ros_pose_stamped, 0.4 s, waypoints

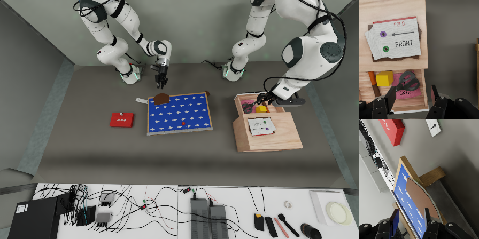R 237 -167 188, 85 -20 -48, -34 50 -80, 44. L 503 504 397, 0 0 -100, 0 -100 0, 59. Camera 833 38 1054, -33 -4 -94, 0 100 -4
right_pose: {position: {x: 0.2372, y: -0.1668, z: 0.1875}, orientation: {x: -0.383, y: 0.772, z: -0.323, w: 0.391}}
right_gripper: {position: 0.0437}
left_pose: {position: {x: 0.5029, y: 0.5044, z: 0.3974}, orientation: {x: -1.000, y: 0.001, z: -0.001, w: 0.002}}
left_gripper: {position: 0.0592}

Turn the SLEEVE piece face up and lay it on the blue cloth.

right_pose: {position: {x: 0.2213, y: -0.1615, z: 0.1427}, orientation: {x: -0.436, y: 0.595, z: -0.515, w: 0.438}}
left_pose: {position: {x: 0.5030, y: 0.5044, z: 0.3972}, orientation: {x: -1.000, y: 0.001, z: -0.001, w: 0.002}}
left_gripper: {position: 0.0585}
